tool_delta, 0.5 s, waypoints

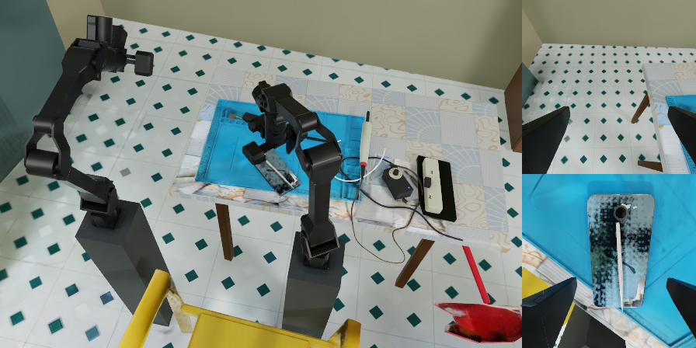R 38 1069 794, 2 100 -3, 84 0 55, 85. L -367 866 984, 16 64 75, 98 1 -21, 86. Camera 1148, 0 82 57, 100 0 0

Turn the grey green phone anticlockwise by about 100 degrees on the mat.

R487497458500501500501 L500500500
